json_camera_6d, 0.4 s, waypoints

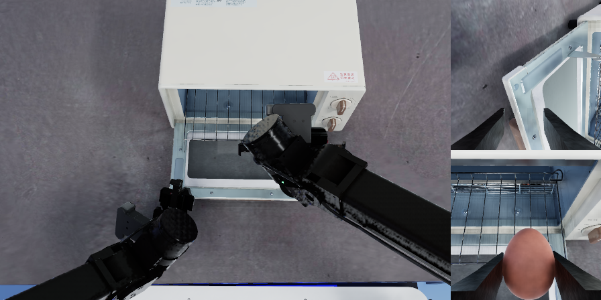R 111 -31 744, 5 -38 92, 100 1 -5, 42. L -78 95 795, 21 -43 88, 20 -86 -47, 35. Camera 831, -2 -36 -93
{"right": {"position": [0.111, -0.031, 0.744], "rotation": [-0.005, -0.923, -0.385, 0.999, 0.014, -0.047], "gripper": 0.042}, "left": {"position": [-0.078, 0.095, 0.795], "rotation": [-0.956, -0.276, 0.099, 0.200, -0.860, -0.469], "gripper": 0.035}}

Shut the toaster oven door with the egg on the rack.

{"right": {"position": [0.107, -0.049, 0.794], "rotation": [-0.005, -0.923, -0.385, 1.000, 0.006, -0.029], "gripper": 0.031}, "left": {"position": [-0.077, 0.096, 0.802], "rotation": [-0.961, -0.255, 0.107, 0.175, -0.861, -0.477], "gripper": 0.034}}
